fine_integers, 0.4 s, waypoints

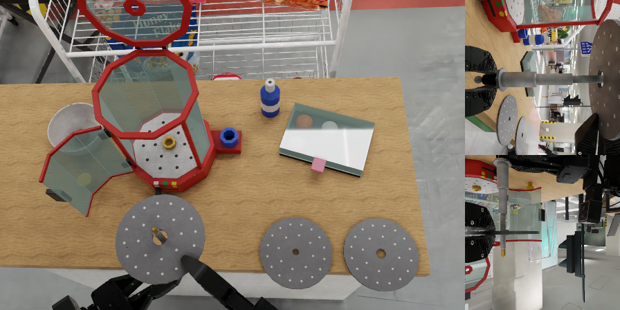R 279 -82 208, 62 78 1, -1 0 100, 5. L 318 -35 55, 62 -78 -6, -79 -62 0, 12. Camera 151 -204 851, 43 8 -90, 1 -100 -9
27859,-8212,20786,6336,18274,18361,506,31837,-3469,5530,17367,-8462,16429,1245

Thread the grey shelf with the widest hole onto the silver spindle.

27957,-8255,16494,6364,18261,18375,0,31835,-3469,5527,17369,-8459,16433,0
